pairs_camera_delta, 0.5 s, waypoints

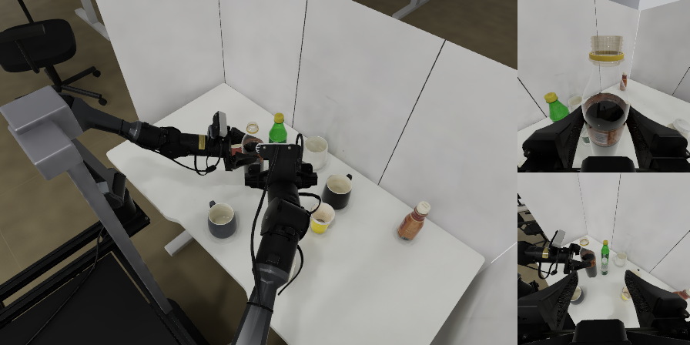R 44 -18 773, -1 -44 90, 100 -1 1, 79. L -15 -63 965, 96 6 27, 11 80 -59, 62. Camera 1010, 0 -61 -79

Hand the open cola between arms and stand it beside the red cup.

R: position x=+3 y=+9 z=+11 rotation rx=-2.5 ry=-0.1 rz=+0.2 grip=+1 | L: position x=-73 y=-70 z=+82 rotation rx=-1.8 ry=-12.9 rz=-13.9 grip=-3
